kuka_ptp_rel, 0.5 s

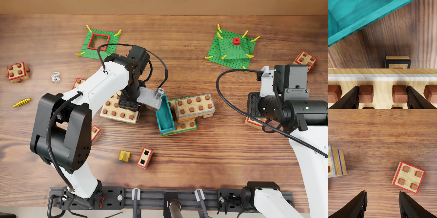R joints 1 64 58 -56 0 0, 267 -244 189, 47 2 -88, 1 -100 -1, 31. L joints -22 107 74 -58 0 81, 312 128 62, 0 -1 -100, -98 20 0, 45. Camera -7 14 837, 36 2 -93, 2 -100 -1

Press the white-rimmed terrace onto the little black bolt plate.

R: GRIP(31.3)
L: PTP_REL {A1 0.31, A2 0.39, A3 -0.16, A4 0.02, A5 0.47, A6 0.76}
L: GRIP(0.0)
